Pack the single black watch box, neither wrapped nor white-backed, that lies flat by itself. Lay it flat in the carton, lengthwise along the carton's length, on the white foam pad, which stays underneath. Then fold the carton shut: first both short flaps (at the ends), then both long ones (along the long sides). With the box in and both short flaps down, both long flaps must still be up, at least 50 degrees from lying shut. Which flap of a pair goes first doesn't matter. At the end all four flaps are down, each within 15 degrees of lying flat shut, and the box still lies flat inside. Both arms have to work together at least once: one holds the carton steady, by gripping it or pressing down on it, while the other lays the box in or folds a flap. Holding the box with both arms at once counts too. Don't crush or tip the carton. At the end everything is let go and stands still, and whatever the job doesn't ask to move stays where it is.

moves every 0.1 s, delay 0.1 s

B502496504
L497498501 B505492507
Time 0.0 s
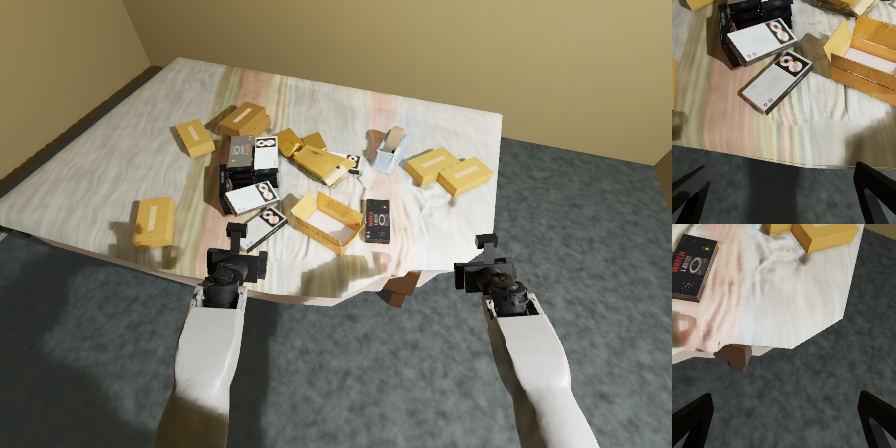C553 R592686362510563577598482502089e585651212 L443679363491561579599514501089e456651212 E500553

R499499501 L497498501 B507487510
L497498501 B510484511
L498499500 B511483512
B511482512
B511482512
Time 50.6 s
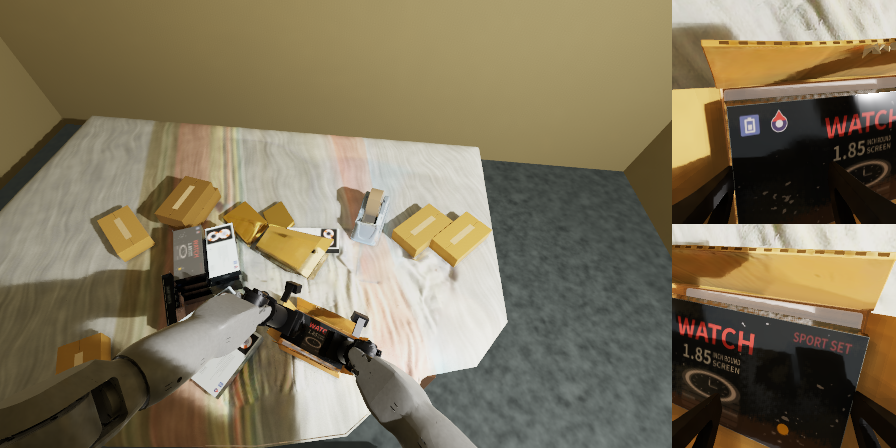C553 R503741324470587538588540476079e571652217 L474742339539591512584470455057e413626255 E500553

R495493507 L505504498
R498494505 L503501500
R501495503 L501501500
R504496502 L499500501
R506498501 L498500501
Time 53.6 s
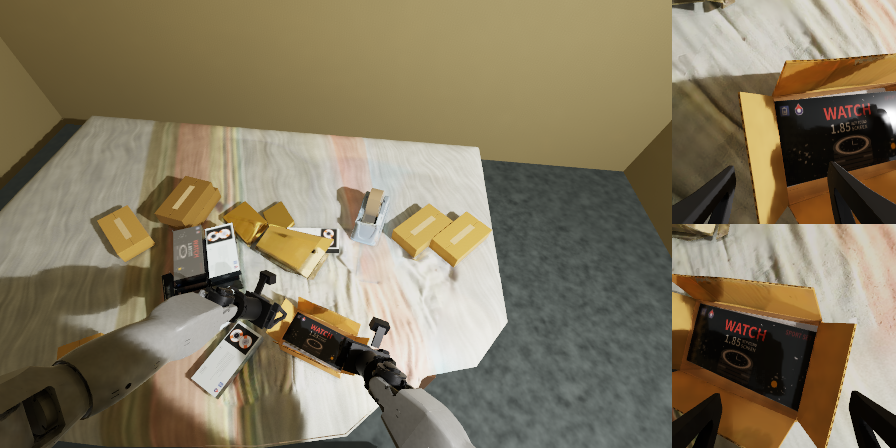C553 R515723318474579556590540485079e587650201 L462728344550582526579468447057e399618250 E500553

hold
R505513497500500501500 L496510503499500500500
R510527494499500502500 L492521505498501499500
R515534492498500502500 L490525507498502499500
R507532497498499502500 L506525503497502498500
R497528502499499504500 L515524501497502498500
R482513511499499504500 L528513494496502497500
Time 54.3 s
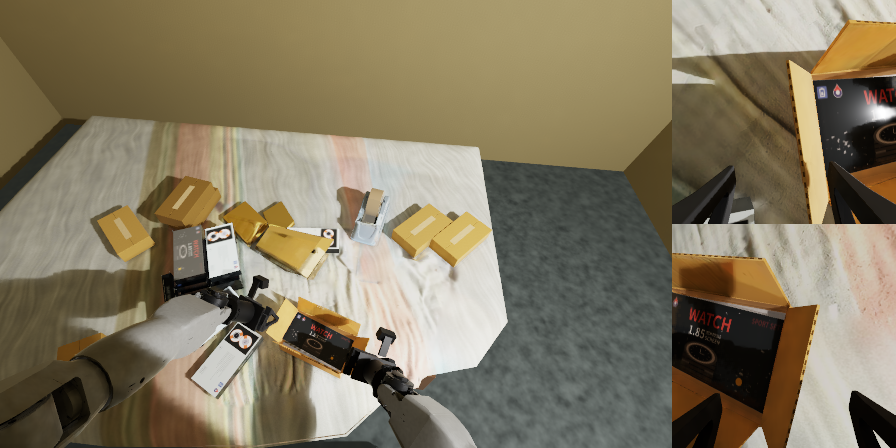C553 R520736316472579554589542485079e588650202 L455739345550584523579467449057e404621253 E500553

R468497516499499505500 L536502487496502497500
R464483517499498506487 L536488487496502497494
R468479515499498506487 L531483488496502498494
R477489512499499504481e482501508 L524490489496501499491
R480499510498500503488e480501509 L520499491497500500495
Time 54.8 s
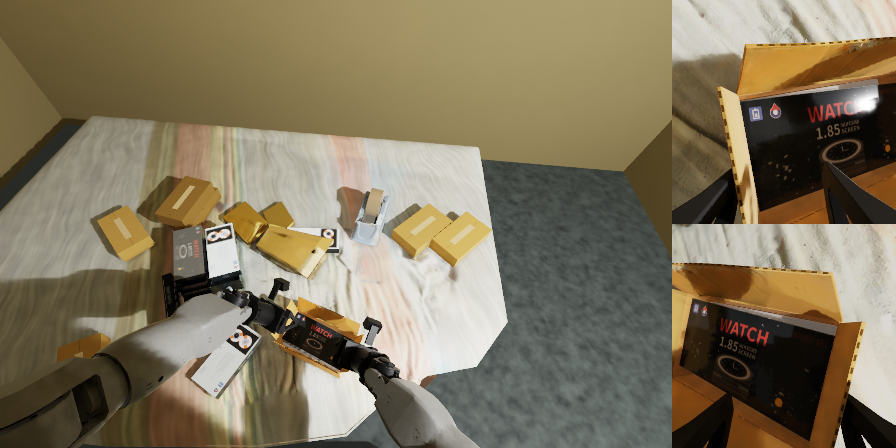C553 R509734323466578552587548485062e581651209 L471736341554583515575461447050e408623255 E500553

R481508506497500502481 L519507491497500500492
R483508507498499502488 L518510491497500500495
R487508507499499502494 L519509493
R491504503 L513506495
R492503502499500501500 L509505496
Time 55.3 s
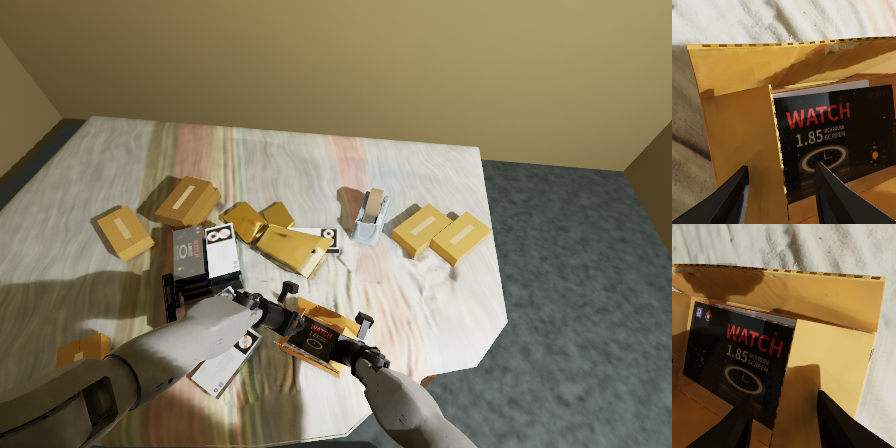C553 R504738326465579550586549484039e575652213 L476739339553584513576460449040e410625255 E500553

R492504501498500501500 L508505496498500500500
R490505502 L509506495
R491503502499500502500 L510506496
R492503502498500503500 L509506496498501500500
R493505501497500503500 L507508496497501501500
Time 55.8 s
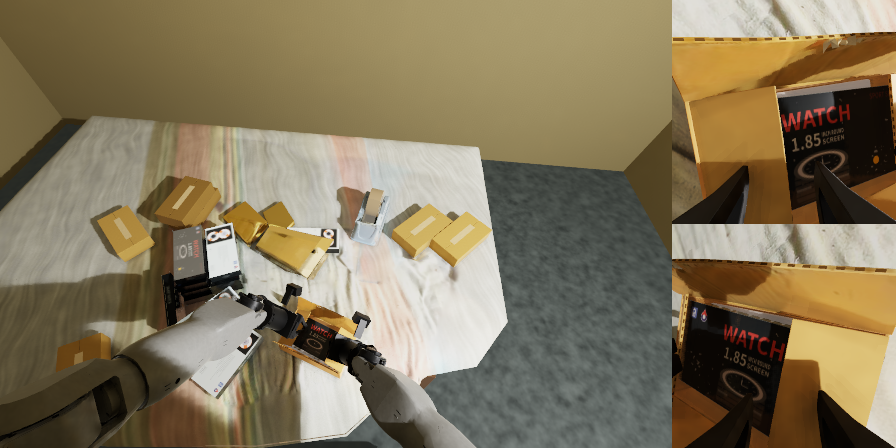C553 R502741327464580549585549482040e573652216 L478741338552584512577460450040e413626255 E500553

R494503501 L506505498
R495500500 L505502499
R495498499 L504499499
R496499499 L504499499
R497499500 L503499499
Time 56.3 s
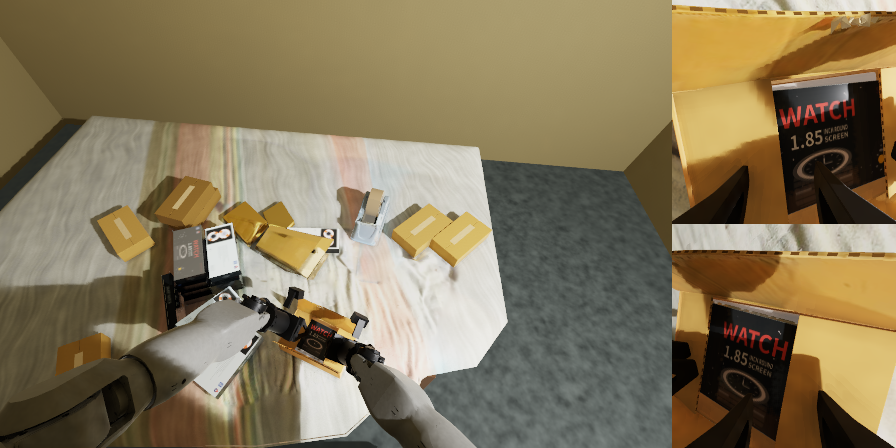C553 R501742327463580547585550482040e571652217 L479744336551585510577460451040e415627256 E500553

R498499500 L503500499
L502500499
L502500500
L502499500
L502499500
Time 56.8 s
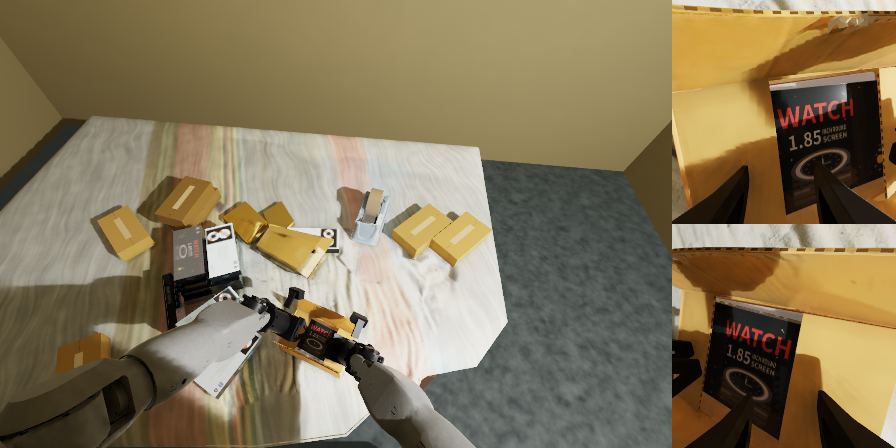C553 R500742327462580546584550482040e571652217 L479744336551585510577459451040e415627256 E500553

hold
hold
R500502500 L498501497
R500505499 L496502493
R501505500 L493503488
R501504500 L492502486
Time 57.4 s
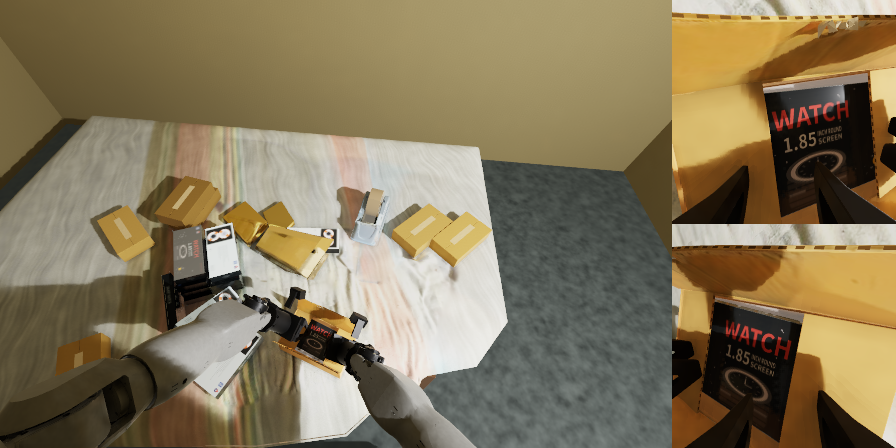C553 R500743327462580546584551482040e571652218 L480743336552585509576459450040e414627256 E500553

R502489506501500498500 L491503488
R503474512501501497500 L493503494
R502466514501501497500 L497501499
R504469518500501498500
R508473522498501498500 L499501500
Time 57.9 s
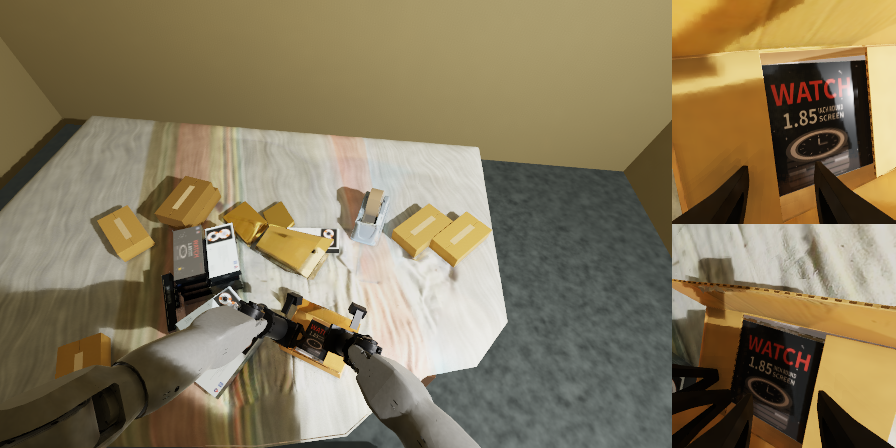C553 R500734331464581547586548482040e571651218 L478744332551585509577459450040e412627253 E500553

R510474526498501497500 L499502500
R506477524
R505487527499501500500 L499502500
R509499529496501499500 L500502499
R514504533495501498500 L500503499
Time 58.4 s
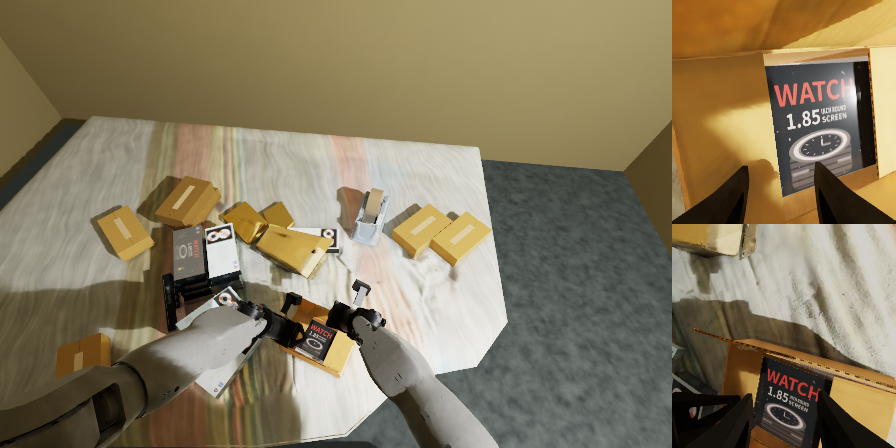C553 R503725342467583544587545479040e570651225 L477744332551585509577459450040e412627253 E500553

R511513529 L501502499
R507525521
R505526507
R497515483
R488501470
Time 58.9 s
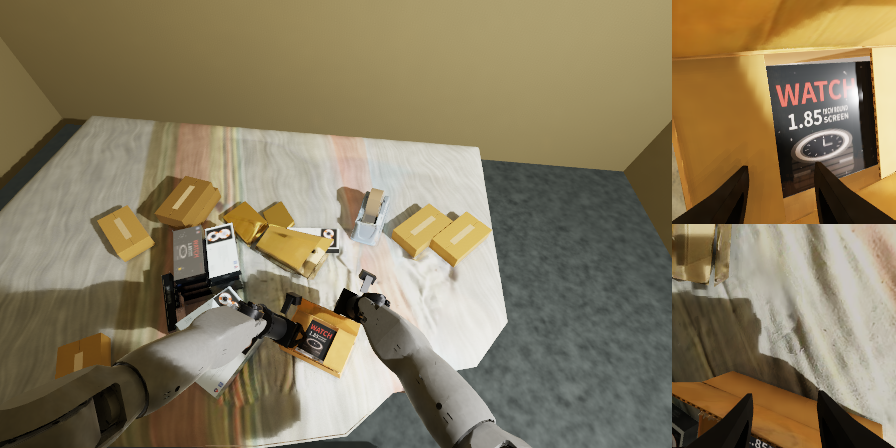C553 R508733352468585542587544476040e568649236 L477745333551585510577459451040e412627254 E500553

R483498465
R485509463
R487517464
R488525465
R490530465497499499500
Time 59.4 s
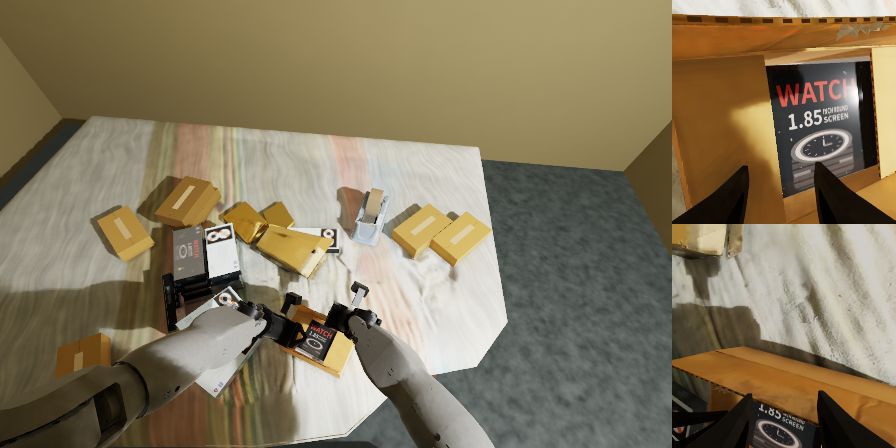C553 R501733341468584544586545477040e567650227 L477745333552585509577459451040e412627254 E500553

R497525478
R500517491
R500509498 L500485495503499499500
R501504501 L500471491507499498500
R501503501e505500505 L497463484508499497500
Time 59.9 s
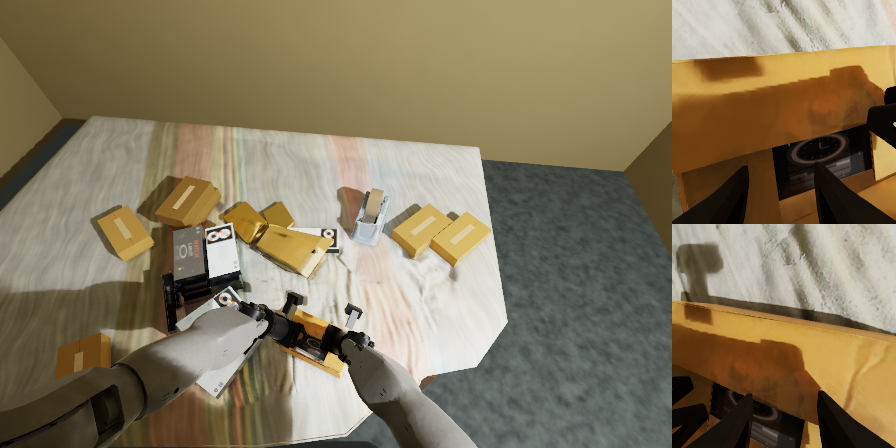C553 R498743331468586541587543477040e566651223 L480742332552584512576460449040e410626252 E500553

R503496500503501498500e510501499 L481469480506498501500
R505489499506501497500 L475474475505498502500
R509485499508501496500 L479475471505498501500
R509493494505500496500 L486482478503499501500
R514494487504500497500 L485497475503499501500
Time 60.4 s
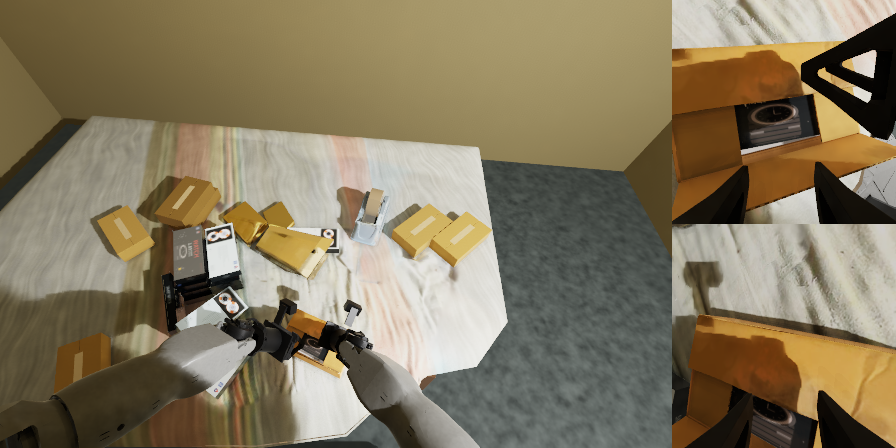C553 R498737333470583548587544479040e569651222 L478728323553582522577465447040e396619241 E500553

R518491483505500497500 L482508472504498501500
R522488481506500496500 L482511466505498501500
R523495480504500496500 L483524471
R521498481504500497500 L485535481
R515500486503501498500 L490529495499499502500
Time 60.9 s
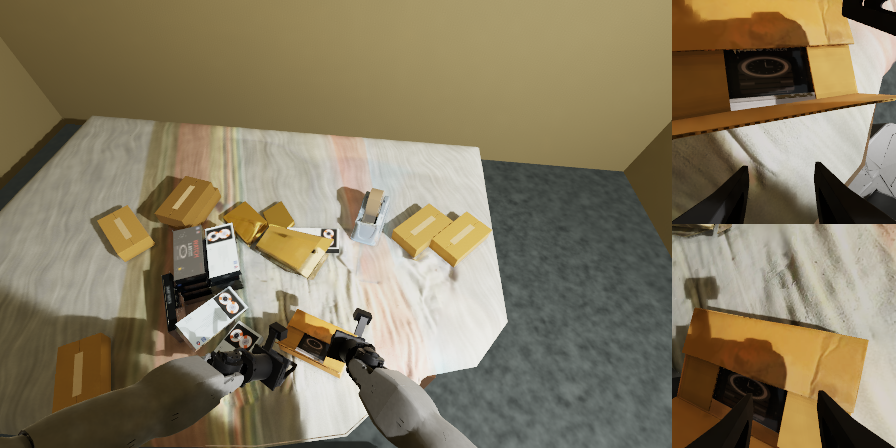C553 R506732327474580555589541483040e577652213 L472734309551581528579469446040e390618231 E500553

R508501492 L504511511
R503501496 L510498524499500500500
L511489534
L510483538
L509487533500500501500
